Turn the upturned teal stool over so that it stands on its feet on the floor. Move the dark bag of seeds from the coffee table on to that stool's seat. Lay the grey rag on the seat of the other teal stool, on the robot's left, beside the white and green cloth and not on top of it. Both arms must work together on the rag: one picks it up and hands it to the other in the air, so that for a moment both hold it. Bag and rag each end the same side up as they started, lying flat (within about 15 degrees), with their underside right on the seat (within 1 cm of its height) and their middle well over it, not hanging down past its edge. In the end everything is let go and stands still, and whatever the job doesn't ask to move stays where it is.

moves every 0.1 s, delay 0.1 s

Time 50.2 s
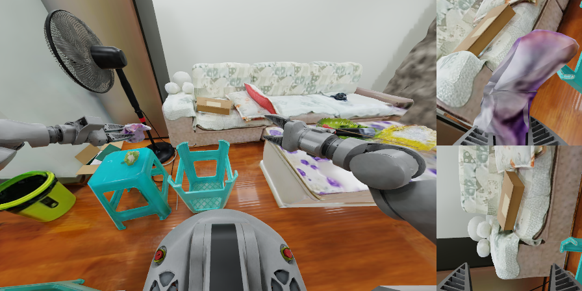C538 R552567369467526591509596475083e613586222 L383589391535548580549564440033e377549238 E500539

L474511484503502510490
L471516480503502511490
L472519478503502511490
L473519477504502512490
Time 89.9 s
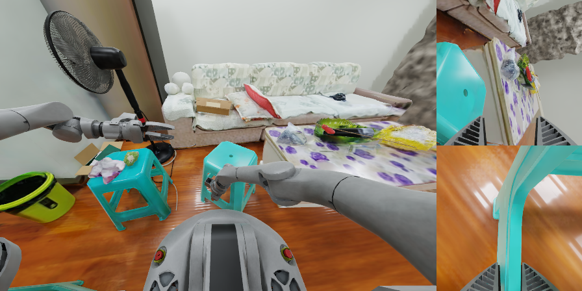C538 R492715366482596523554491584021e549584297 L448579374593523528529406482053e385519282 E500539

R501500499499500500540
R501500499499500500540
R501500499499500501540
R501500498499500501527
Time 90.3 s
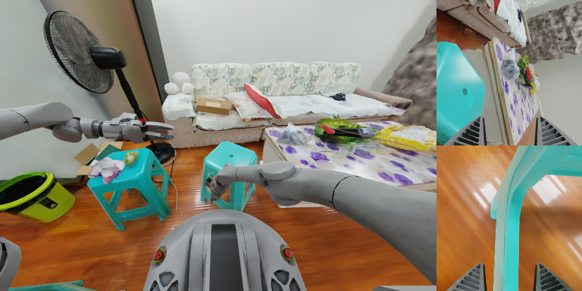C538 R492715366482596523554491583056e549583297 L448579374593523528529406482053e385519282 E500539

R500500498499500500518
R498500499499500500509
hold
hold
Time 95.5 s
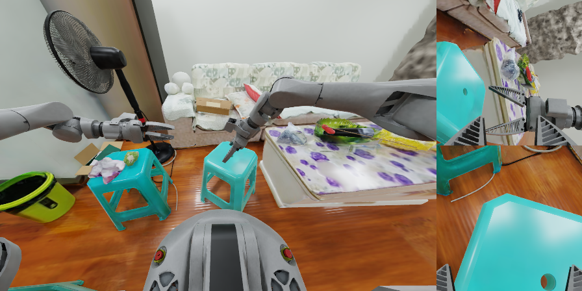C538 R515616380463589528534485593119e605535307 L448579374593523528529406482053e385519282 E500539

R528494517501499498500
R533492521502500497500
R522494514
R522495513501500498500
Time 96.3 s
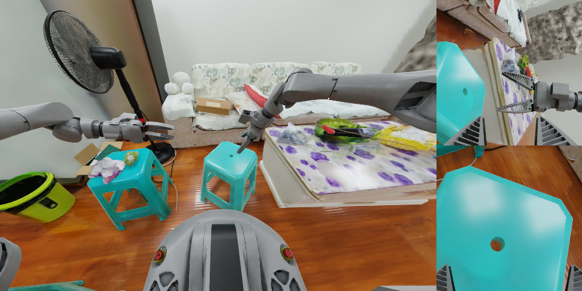C538 R534611392468589531531479593119e609530304 L448579374593523528529406482053e385519282 E500539

R529497514501499497500
R534494517502499496500e504502497
R523496512e503503498
R523500509500500498500
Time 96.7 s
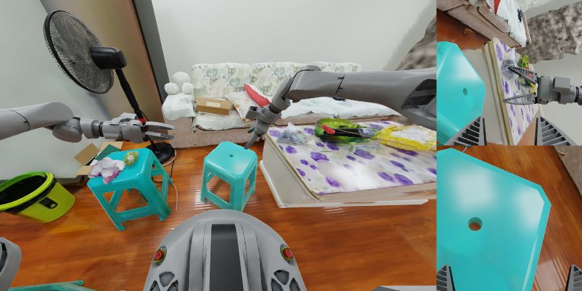C538 R545608400472590534529474592119e611529302 L448579374593523528529406482053e385519282 E500539

R530501510500499497500
R535496515501499496500
R524496511
R524497510501500497500
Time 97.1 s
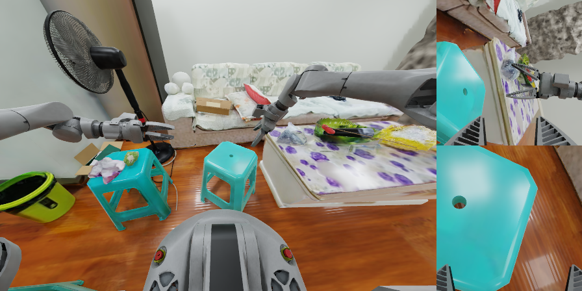C538 R555607404475591534527473592119e611528302 L448579374593523528529406482053e385519282 E500539

R530498511501499496500
R535496513501499495500
R524497509501500497500
R524498508501500497500e501505500
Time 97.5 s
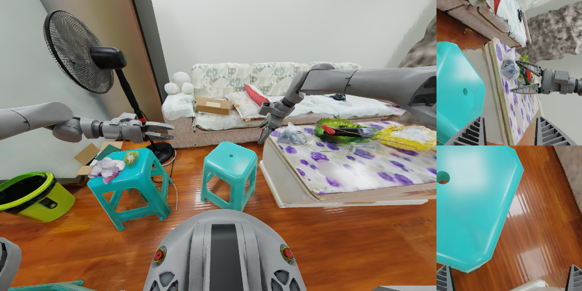C538 R566606408479591535524470592119e612528301 L448579374593523528529406482053e385519282 E500539

R531498509500499495500e500506500
R537501509500499495500
R524503505500500497500
R524502505500500496500
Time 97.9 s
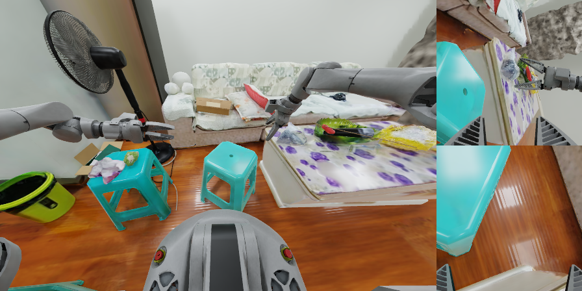C538 R577603413484591537521466592119e611528302 L448579374593523528529406482053e385519282 E500539

R532502507500499495500
R536499510500499494500
R525499506500499496500
R524500506500499496500
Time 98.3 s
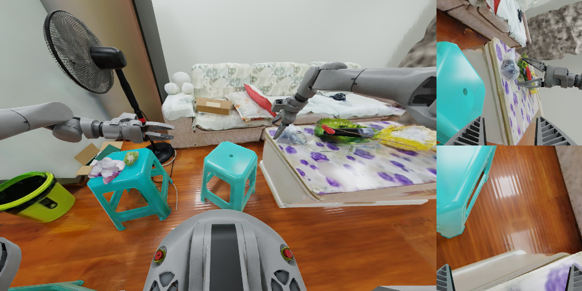C538 R589603416490592538518465592119e611528302 L448579374593523528529406482053e385519282 E500539

R532501507501500494500
R537501508501500493500
R524501505500500495500
R525502504500500495500
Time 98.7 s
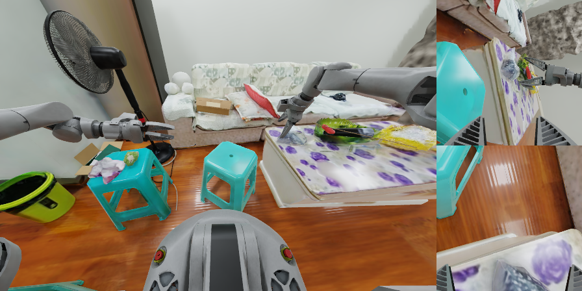C538 R601602419496592539515462591119e610528303 L448579374593523528529406482053e385519282 E500539

R531503505500499493500
R538504506500500493500
R525504503500500495500
R525507502499500494500
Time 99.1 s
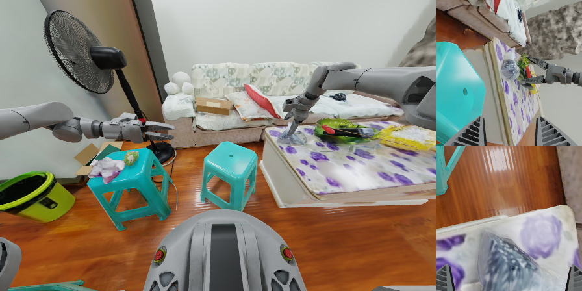C538 R612601422504591540511460591119e608529304 L448579374593523528529406482053e385519282 E500539

R531508503499500493500
R532508503499500493500
R523508501499500495500
R518507501500500496500
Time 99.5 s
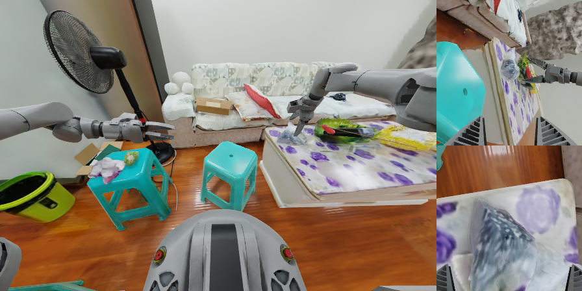C538 R624602424512591540508459591119e606530306 L448579374593523528529406482053e385519282 E500539

R517507501500500496500
R516506500499500497500
R513506500499500497500
R510506500
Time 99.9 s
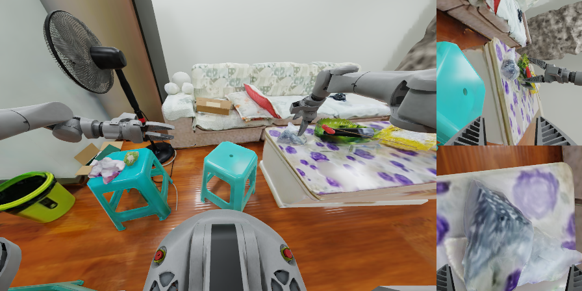C538 R630603425516590541506458591119e605531307 L448579374593523528529406482053e385519282 E500539

R508506499
R507506499499500498500
R506506499
R506505499
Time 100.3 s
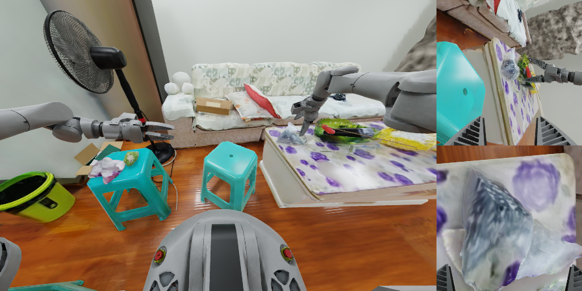C538 R633603426518590541505458591119e603531308 L448579374593523528529406482053e385519282 E500539

R507505499500500498500
R506505499e501499500
R505505498
hold
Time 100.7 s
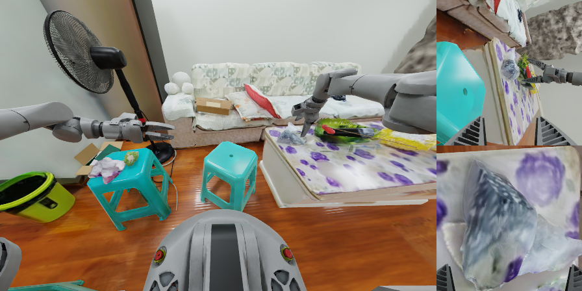C538 R635604425520589540504458591119e603532308 L448579374593523528529406482053e385519282 E500539

hold
hold
hold
hold
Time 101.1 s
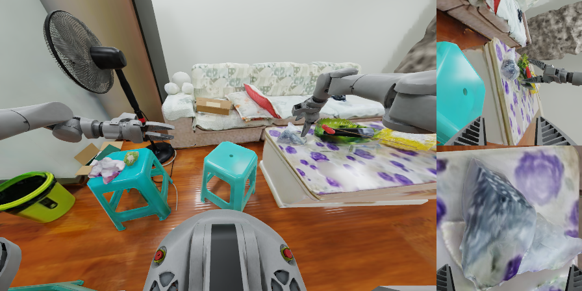C538 R635604426520589541504458591119e603532308 L448579374593523528529406482053e385519282 E500539

hold
R499510502500502500500
R498519504500505500500
R498532502500507500500
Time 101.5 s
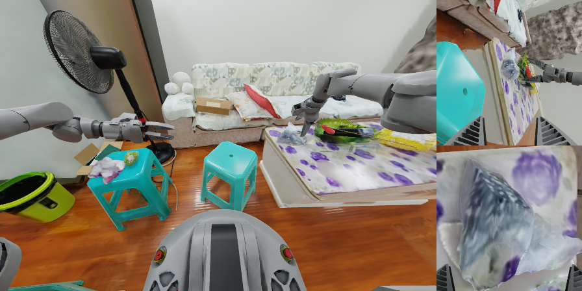C538 R635605427520589541505457590119e602533309 L448579374593523528529406482053e385519282 E500539

R497534502500506500500
R498531500500505500500
R498525500
R499521498
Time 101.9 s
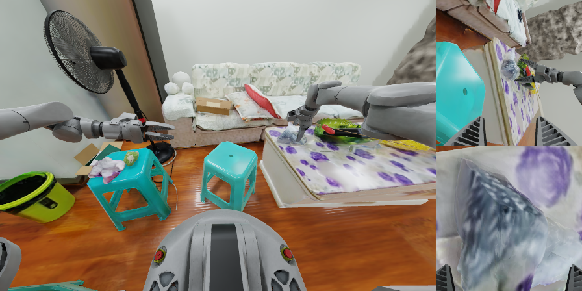C538 R635617428524588540512456589119e598539311 L448579374593523528529406482053e385519282 E500539

R499519498
R498516498
R498513499
R498511499
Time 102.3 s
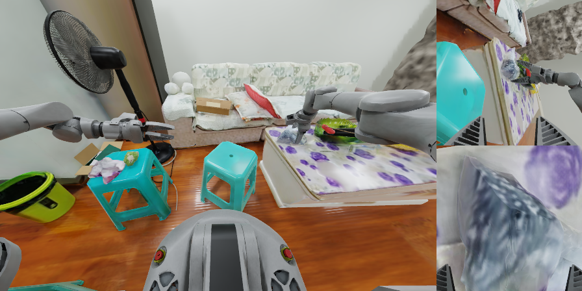C538 R635621428524588540512456589119e596541311 L448579374593523528529406482053e385519282 E500539

R498510499
R498510499
R498510499
R498510498
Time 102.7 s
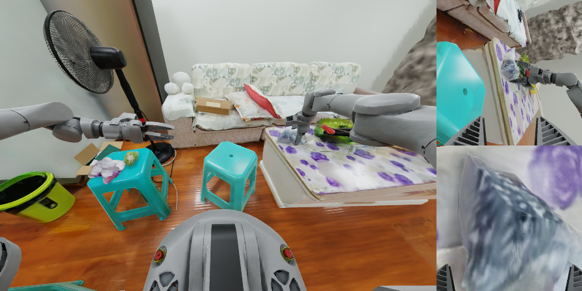C538 R635623428524588540512456589119e595543311 L448579374593523528529406482053e385519282 E500539

R498508498
R498506499500500501460
R499505499500500500460
R499505497499500500460
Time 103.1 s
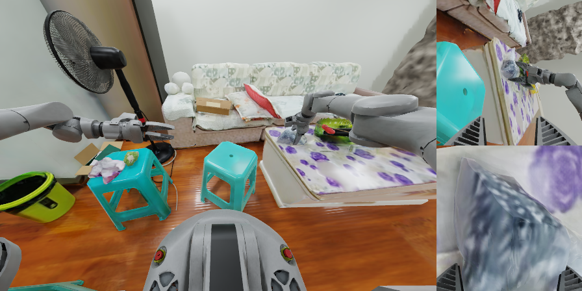C538 R634624428524588541512456589099e595544311 L448579374593523528529406482053e385519282 E500539

R499505496498500500460
R499505496498500500460
R499505497499500500460
R499505497
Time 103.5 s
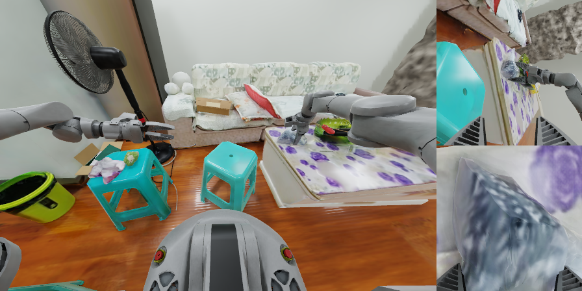C538 R634624428524588540512456589097e594544312 L448579374593523528529406482053e385519282 E500539

R499504498
R499504498
R499504498
R499505497
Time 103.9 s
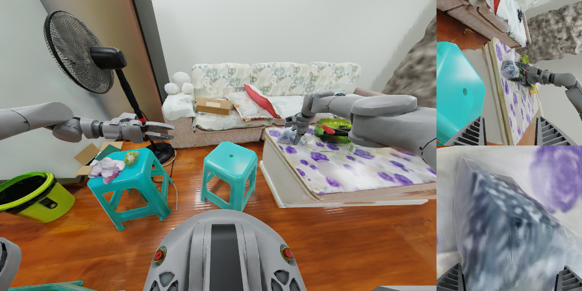C538 R634624428524588540512456589097e595544311 L448579374593523528529406482053e385519282 E500539

R500504498
R499504498
R499504498
R499499498499497501490
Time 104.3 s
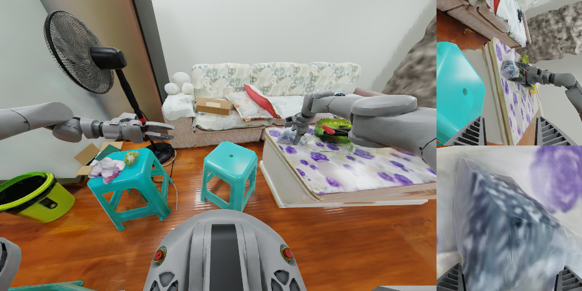C538 R634624428524588541512456589097e595544311 L448579374593523528529406482053e385519282 E500539

R499493498499495501490
R499480498499489500490e522484491
R501468500500485499490
R495464501502484500490
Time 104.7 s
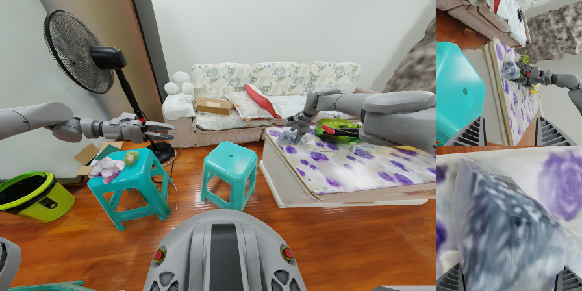C538 R633620427517589542500458591096e601540308 L448579374593523528529406482053e385519282 E500539

R486468500501484500490
R476480498501486500490
R470489496501488499490
R472495496501491499490
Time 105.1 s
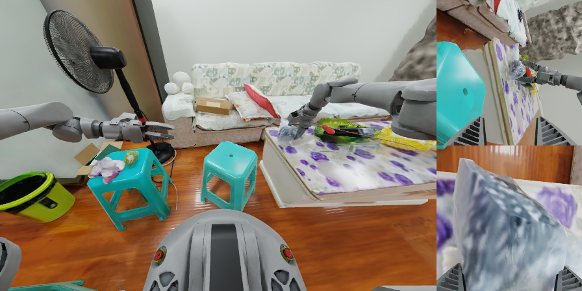C538 R625613426509589544483457589096e608534304 L448579374593523528529406482053e385519282 E500539

R473495497501492500490e510500491
R470496497501491500490e508503493
R469502494500491500490
R469504493500492499490
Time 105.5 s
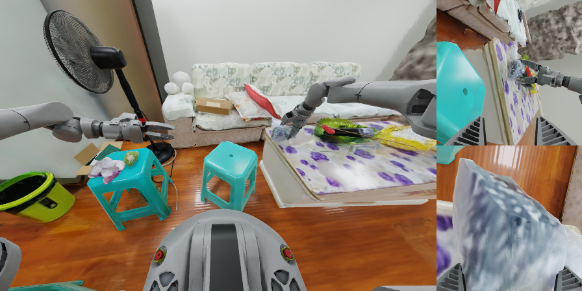C538 R611612424502589546472456585096e612532300 L448579374593523528529406482053e385519282 E500539

R467500496501491499490
R468498497501491500490
R469498496500491500490
R466499496501491499490
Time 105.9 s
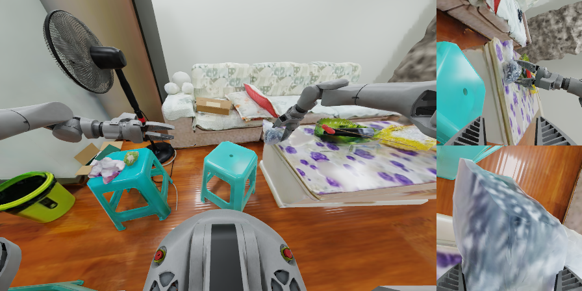C538 R598613421497589546462457582096e614532299 L448579374593523528528406482053e385519282 E500539

R467499497501491499490
R468499494501491500490e500505499
R468499492501491500490e501506498
R469504488500492500490
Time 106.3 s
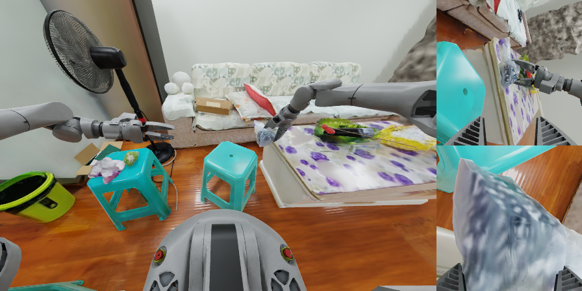C538 R584613419491588546452456575096e614532298 L448579374593523528528406482053e385519282 E500539

R471505487499493499490
R469502487500493499490
R470501488501493499490
R471500488501494500490
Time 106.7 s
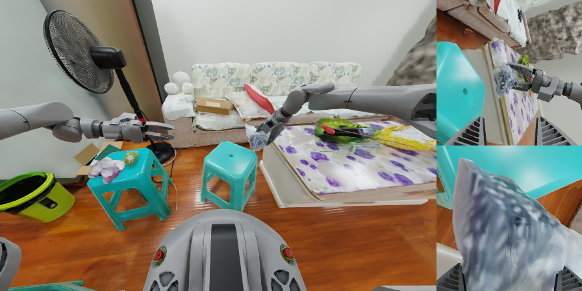C538 R569615411485589543442457570096e615533297 L448579374593523528528406482053e385519282 E500539

R471500488501494500490
R471500488501494499490
R471500488501493499490e499507500
R470500488501493500490e499508501
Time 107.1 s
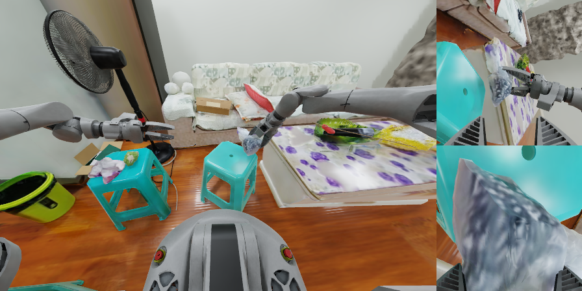C538 R558615406482589542437457565096e616533297 L448579374593523528528406482053e385519282 E500539

R471505485500494500490
R471506485500494499490
R469503486501493499490
R469503486501493500490
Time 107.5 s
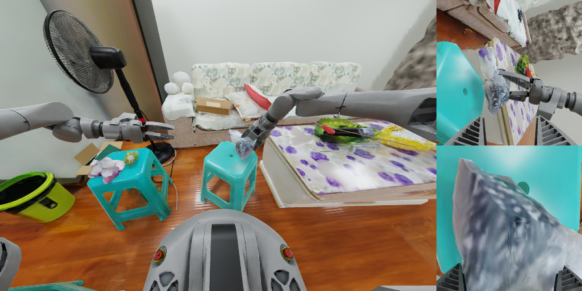C538 R545616400478589541432456558095e615535298 L448579374593523528528406482053e385519282 E500539

R470506487500493500490
R472509488500493500490
R477508491500494499490e494510505
R486513494500495499490e496512503
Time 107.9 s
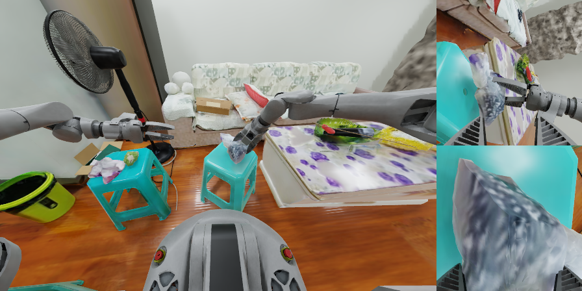C538 R534618394474589538427456552095e613536299 L448579374593523528528406482053e385519282 E500539

R491518496500496500490
R495519498
R498512501501499500490
R500510502
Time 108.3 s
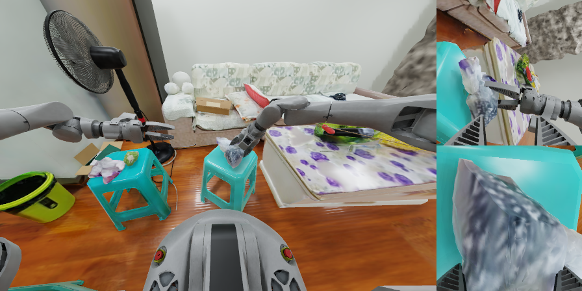C538 R530623392472589537424456548095e612539300 L448579374593523528528406482053e385519282 E500539

R502509502500499499490
R502509502
R502508503
R501508502
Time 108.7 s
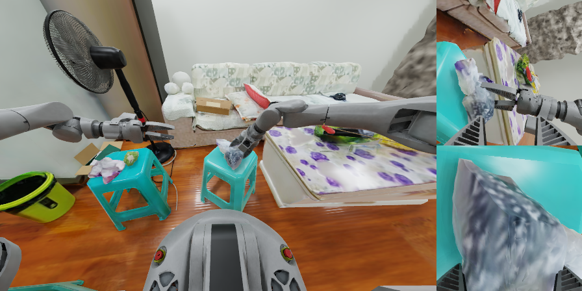C538 R530626392472589537424456547095e612540300 L448579374593523528528406482053e385519282 E500539

R501507502
R501506503
R502506503
R502505503
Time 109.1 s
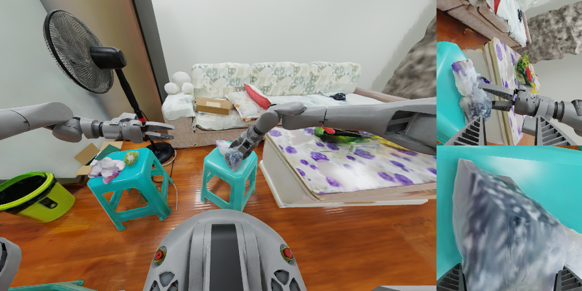C538 R529628392472589537423456547095e612541300 L448579374593523528528406482053e385519282 E500539

R502503503
R502501503
R502501503
R502501503
R501501502
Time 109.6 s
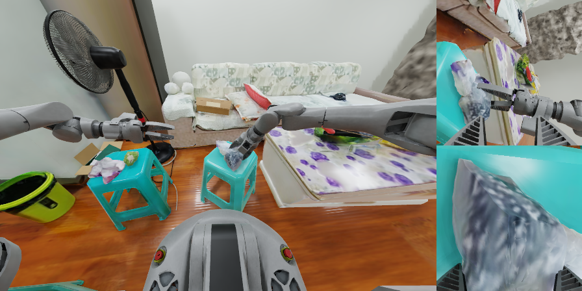C538 R530629392472589537423456547095e611541300 L448579374593523528528406482053e385519282 E500539

hold
hold
hold
R501501500500500500527
R501501500500500500527
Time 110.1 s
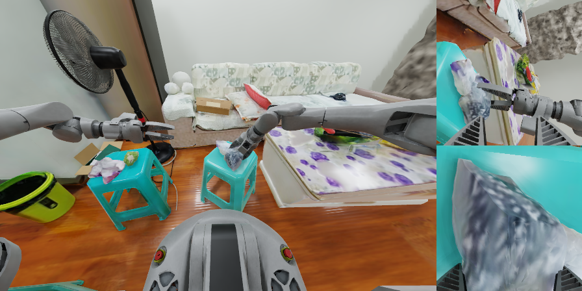C538 R530629393472589537423456547095e611541300 L448579374593523528528406482053e385519282 E500539

R501501500500500500525
R500500500500499500505
hold
hold
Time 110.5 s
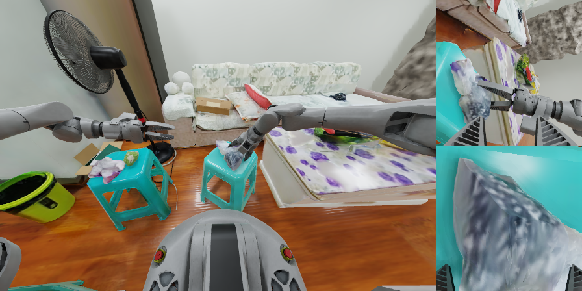C538 R530629393472589537423456547119e611541300 L448579374593523528528406482053e385519282 E500539

hold
R500495500
R500491500
R499480500
R498471500
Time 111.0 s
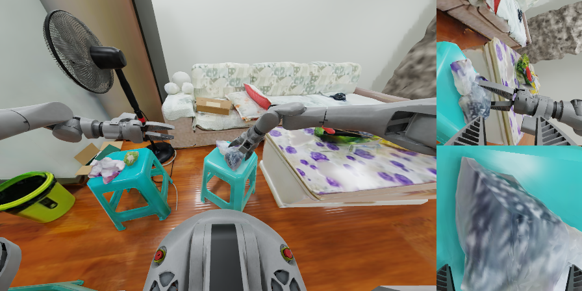C538 R531628392473589537423457547119e612540300 L448579374593523528528406482053e385519282 E500539

R499460500
R501456498
R505452492
R508452487e513489488
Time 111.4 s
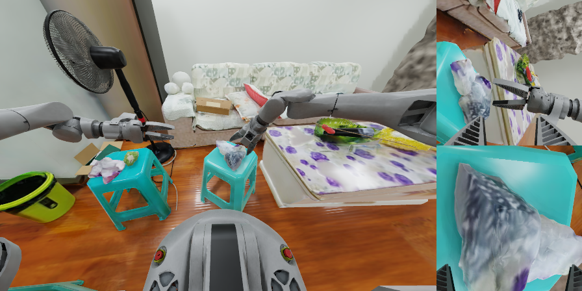C538 R532615391473589536423457547119e614536299 L448579374593523528528406482053e385519282 E500539

R512451482e516489483
R515454476
R515457477
R513459482
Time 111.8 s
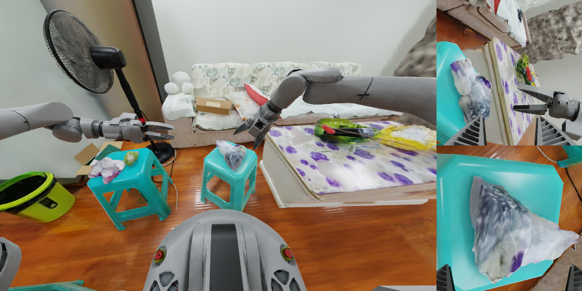C538 R537598383473589536423457547119e619531293 L448579374593523528529406482053e385519282 E500539

R509471487
R506479492
R502488495
R499493498
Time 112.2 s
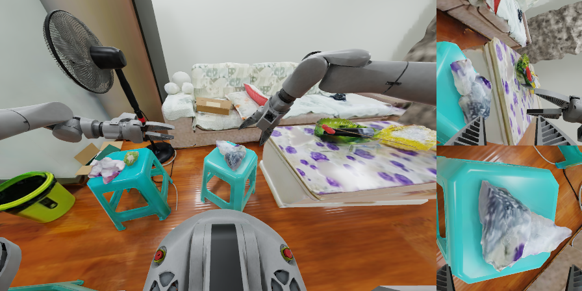C538 R541588378473589537423457547119e622528289 L448579374593523528528406482053e385519282 E500539

R498496499
R498496499
R498496499
R498498499
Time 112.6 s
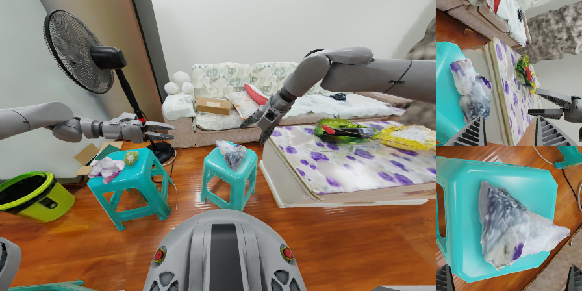C538 R541587378472589537423457547119e623528288 L448579374593523528528406482053e385519282 E500539

hold
hold
hold
hold
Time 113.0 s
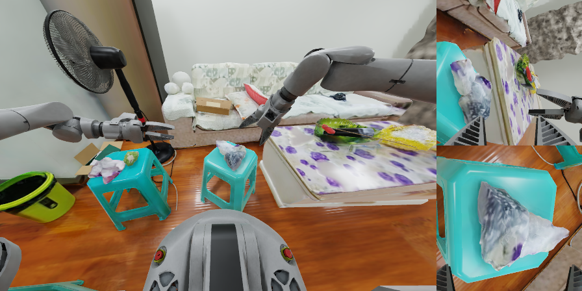C538 R540587378472589537423456546119e623528288 L448579374593523528528406482053e385519282 E500539

hold
hold
hold
hold
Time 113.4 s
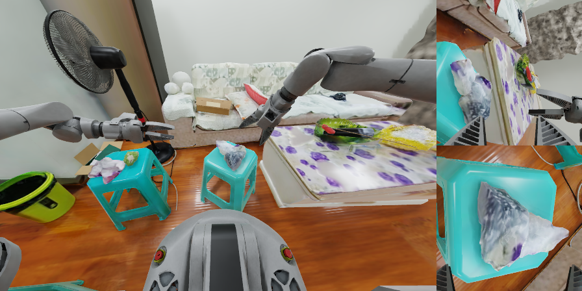C538 R540587378472589537423456546119e623528288 L448579374593523528528406482053e385519282 E500539

hold
hold
hold
hold
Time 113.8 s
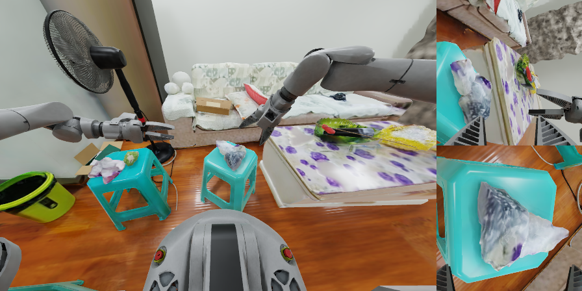C538 R540587378472589537423456546119e623528288 L448579374593523528528406482053e385519282 E500539

done
